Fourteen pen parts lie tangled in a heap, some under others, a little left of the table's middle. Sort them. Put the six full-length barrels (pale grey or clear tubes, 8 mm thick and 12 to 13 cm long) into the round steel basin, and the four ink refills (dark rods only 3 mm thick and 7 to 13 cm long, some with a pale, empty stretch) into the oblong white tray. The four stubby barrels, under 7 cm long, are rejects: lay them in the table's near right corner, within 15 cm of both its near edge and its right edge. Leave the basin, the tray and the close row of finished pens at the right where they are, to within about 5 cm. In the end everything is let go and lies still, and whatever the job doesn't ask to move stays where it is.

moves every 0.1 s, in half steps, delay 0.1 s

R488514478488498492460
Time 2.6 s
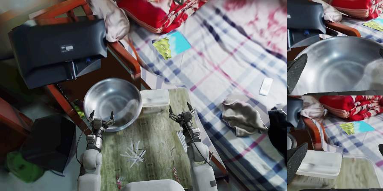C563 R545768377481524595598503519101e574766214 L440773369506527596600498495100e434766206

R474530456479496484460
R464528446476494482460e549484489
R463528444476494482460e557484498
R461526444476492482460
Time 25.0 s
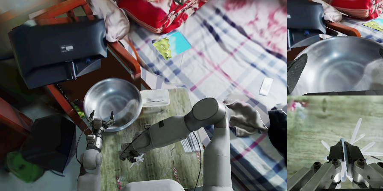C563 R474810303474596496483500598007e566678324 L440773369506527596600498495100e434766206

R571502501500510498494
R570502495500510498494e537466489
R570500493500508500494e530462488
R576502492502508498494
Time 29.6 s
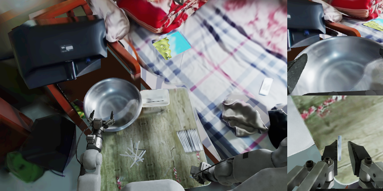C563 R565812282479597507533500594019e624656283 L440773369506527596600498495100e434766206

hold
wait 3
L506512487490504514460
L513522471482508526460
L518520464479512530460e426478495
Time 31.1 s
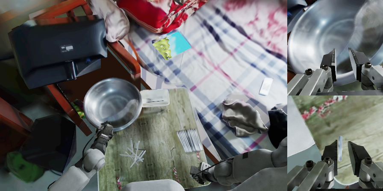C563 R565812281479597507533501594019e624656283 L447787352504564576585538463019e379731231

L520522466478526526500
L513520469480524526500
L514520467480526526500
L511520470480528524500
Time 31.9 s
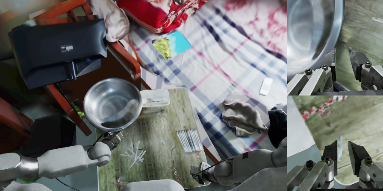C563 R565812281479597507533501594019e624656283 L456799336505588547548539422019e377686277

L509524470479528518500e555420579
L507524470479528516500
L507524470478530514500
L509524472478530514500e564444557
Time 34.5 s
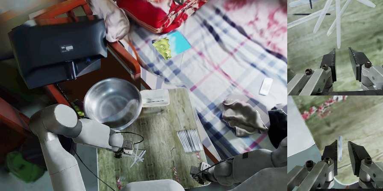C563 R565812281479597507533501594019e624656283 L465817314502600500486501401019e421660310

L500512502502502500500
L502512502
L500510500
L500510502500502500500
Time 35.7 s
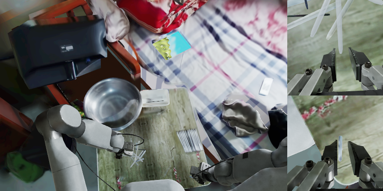C563 R565812281479597507533501594019e624656283 L465824314502600501483501401019e422666312

L500510502
L499512504
L500510502
L500510502
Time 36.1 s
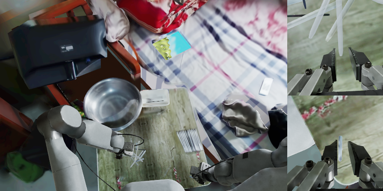C563 R565812281479597507533501594019e624656283 L465826314502600500484501401019e422668312

L500514502
L500512502
L500512500
L500512502
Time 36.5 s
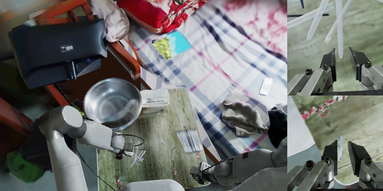C563 R565812281479597507533501594019e624656283 L465828314502600501484501401019e422670313

L500510502
L500508502e492514499
L500510502e492516499
L500510500
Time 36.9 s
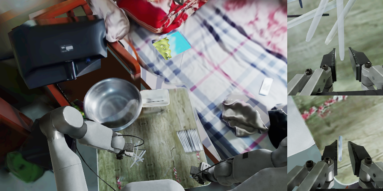C563 R565812281479597507533501594019e624656283 L465830314502600501483501401019e422672313

L500510500
L500500500
hold
L500498500
L500496500
hold
L498498500500500500481
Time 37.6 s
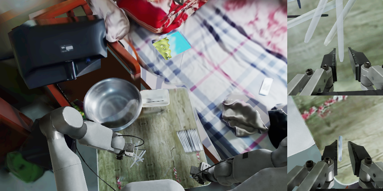C563 R565812281479597507533501594019e624656283 L466830314502600500483501401018e422673313

L498498502500500500481
L498498502500500500489
L498498502500500500494
L500500500500500500494
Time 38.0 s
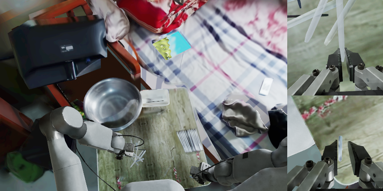C563 R565812281479597507533501594019e624656283 L465829314502600500483501401007e421670312

L500500500500500500494
L500482500
L500464500
L500440500
L502426500
L504418501
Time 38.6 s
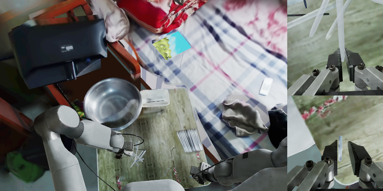C563 R565812281479597507533501594019e624656283 L465819314501600500483501401007e420664310

L504418499
L502450500
L502482500
L501500496
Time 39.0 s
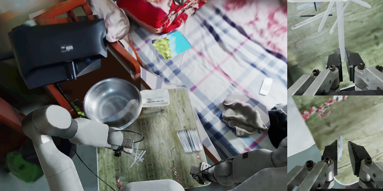C563 R565812281479597507533501594019e624656283 L465809315502600501483501401007e418654307

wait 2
L492488522
L482474546
L475466572
L473466574
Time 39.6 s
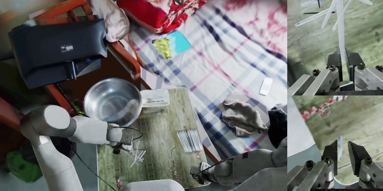C563 R565812281479597507533501594019e624656283 L462805322502600499483499401007e418650305

L473468572
L473470572
L471472573
L471472575
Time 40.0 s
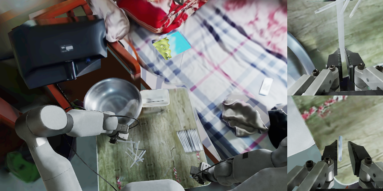C563 R565812281479597507533501594019e624656283 L458800333502600499483500401007e417647303

L471476576e485504495
L471480576e483510497
L475490574
L473498574
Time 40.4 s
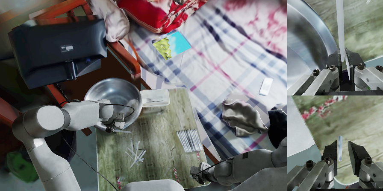C563 R565812281479597507533501594019e624656283 L453796347502600500483500401007e416649304

L473516572
L472528568
L474540560e498558523
L474546560e496564521
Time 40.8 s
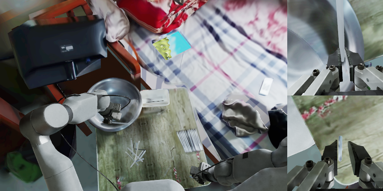C563 R565812281479597507533501594019e624656283 L448800360501600500483500402007e417656307

L481552552
L481554552
L482556548
L482558546
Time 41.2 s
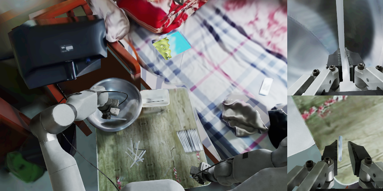C563 R565812281479597507533501594019e624656283 L444812370502600500483500401007e419671311

L483562542e506578513
L485564539e506582509
L491562530
L492560524
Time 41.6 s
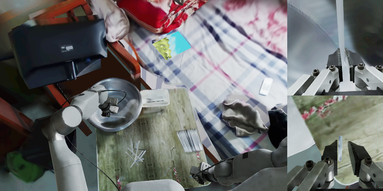C563 R565812281479597507533501594019e624656283 L441822376502600500484501401007e421682313

L498540513
L499522504
L501506504502502502514e491512496
L503502504502502502513e491506496
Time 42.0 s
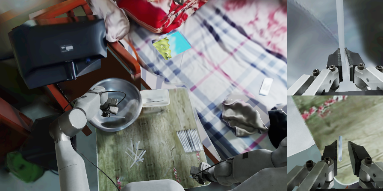C563 R565812281479597507533501594019e624656283 L440828378500600501483501402008e423689314

L506500499500500498511
hold
hold
hold
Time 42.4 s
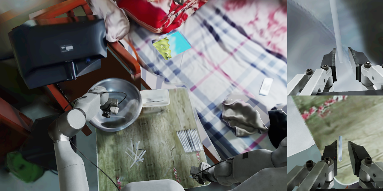C563 R565812281479597507533501594019e624656283 L441828378501600501483501402019e422689314

hold
L500472498
L502444498
L507412495
L516400485
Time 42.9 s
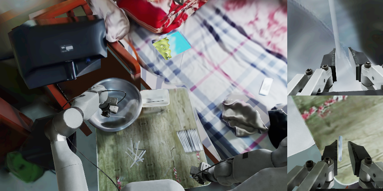C563 R565812281479597507533501594019e624656283 L441819377501600501483501401019e418682312

L520396478e457422475
L524398473e458430471
L519438484
L511478496
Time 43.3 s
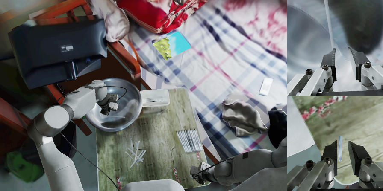C563 R565812281479597507533501594019e624656283 L445801373502600501483501401019e413670309

hold
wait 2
L507498472500508502500
L515494446500514500500
L524490432500518500500
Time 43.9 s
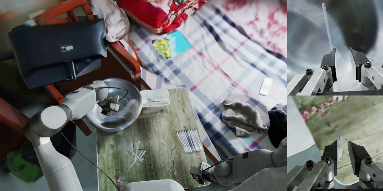C563 R565812281479597507533501594019e624656283 L446801368501600501478501402019e411666307

L522490433500518500500
L526492430498520500500
L524494432500520500500
L526494434500520500500e476488482
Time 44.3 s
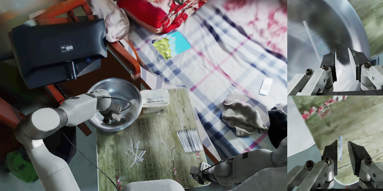C563 R565812281479597507533501594019e624656283 L451799355501600501465501406019e407661304

L526496432500518500500e476494482
L534500433500518498500
L539504436500518498500
L538514444500518498500
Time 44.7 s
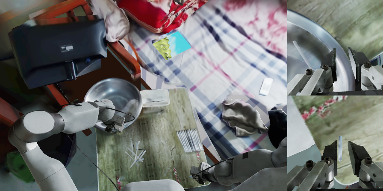C563 R565812281479597507533501594019e624656283 L457800341502600501453502412019e406660302

L539524448500520500500
L544534451498520500500
L546538451498520500500
L542538462500518500500
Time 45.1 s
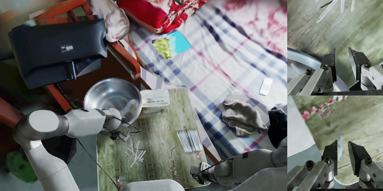C563 R565812281479597507533501594019e624656283 L464805333501600501443501418019e408662304

L537532467498514500500e517530517
L528526475498512500500e513528514
L519516484500506498500
L516512489500504500500
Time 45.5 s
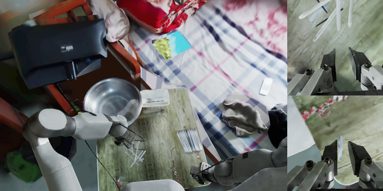C563 R565812281479597507533501594019e624656283 L470811327501600500437501423019e412666308

L517512491500504500500
L517514491500506500500
L513512494
L511510494502504500500
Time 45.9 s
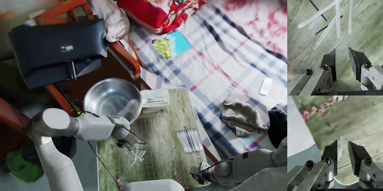C563 R565812281479597507533501594019e624656283 L472813325501600500435500424019e413668309

L511510494
L513510492500504500500
L513508492
L508504497
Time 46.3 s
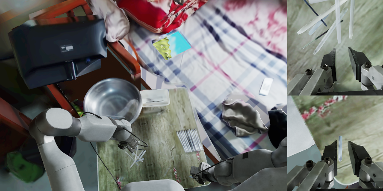C563 R565812281479597507533501594019e624656283 L474815324501600500433501426019e415670310

L504502501
hold
hold
L503500504
L503500504
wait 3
L504524497
L507548495
L504560491
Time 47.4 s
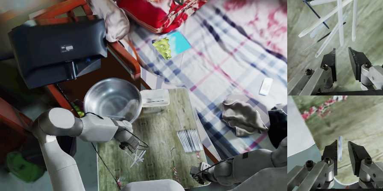C563 R565812281479597507533501594019e624656283 L476821324502600500433501426019e417675311

L501560494
L497546496e498546502
L497530496e491536498
L500516498
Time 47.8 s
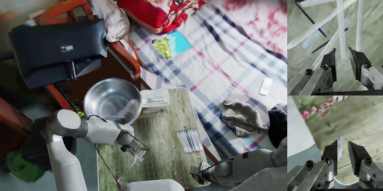C563 R565812281479597507533501594019e624656283 L476829323501600500433501426019e418681312

L498510500
L496506501500498500481
L498502498500498500481
L498500498500498500489
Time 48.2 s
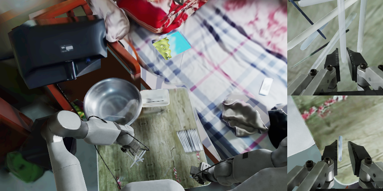C563 R565812281479597507533501594019e624656283 L476830323501600500433501426007e418683312

L498500498500500500493
L498500498498500500493
L498500498498500500493
L498482498
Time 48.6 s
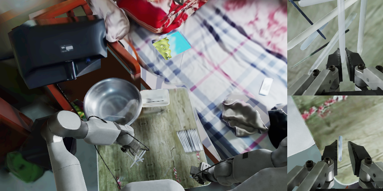C563 R565812281479597507533501594019e624656283 L476830323501600500433501426007e417682312

L500462498
L500438502
L500422502
L503416504e470446481
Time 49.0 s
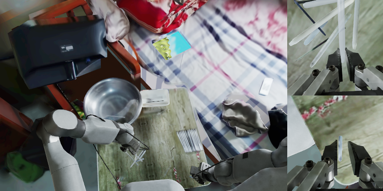C563 R565812281479597507533501594019e624656283 L475820323501600500433500425007e415676311

L503416504e470448479
L505450503
L502482502
hold
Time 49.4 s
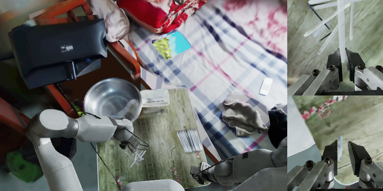C563 R565812281479597507533501594019e624656283 L476809323501600500433501426007e411669308

hold
hold
L486486521500494500493
L475472541500490500493
L469466561502488500493
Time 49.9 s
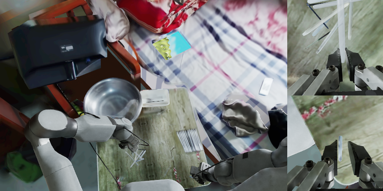C563 R565812281479597507533501594019e624656283 L473807326501600499436500423007e410668307

L469468563502488500493
L467472563502488500493
L469474565502488500493
L467478565502488500493
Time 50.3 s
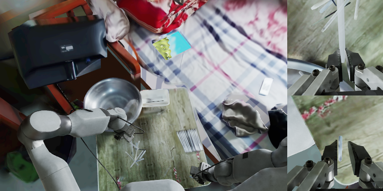C563 R565812281479597507533501594019e624656283 L466801339501600500443501418007e406665304

L468480567502488500493
L466484567502486500493e487510494
L466486567502486500493e489516498
L465494565500488500493
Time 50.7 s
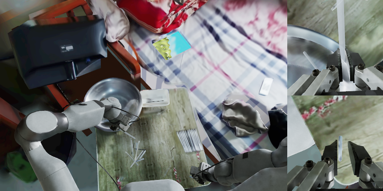C563 R565812281479597507533501594019e624656283 L459798351502600500450501413007e405666304

L465498563500488500493
L465502565502488500493
L467506563502488500493
L467510563500488500493
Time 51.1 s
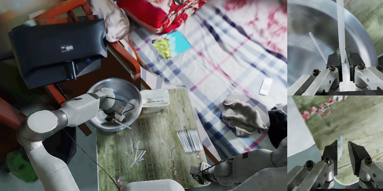C563 R565812281479597507533501594019e624656283 L453799362502600501457501410007e406669305

L467514563500488500493
L467520561500488502493
L468526559500488502493
L475538551500488500493e517556515
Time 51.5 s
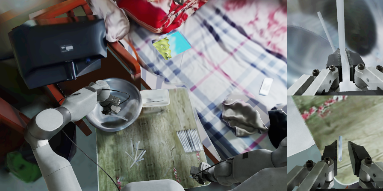C563 R565812281479597507533501594019e624656283 L446802373501600501464501407007e409676308

L474546547500488500494e517562513
L482558536500488500493
L487562529500488500494
L492566522500488498493
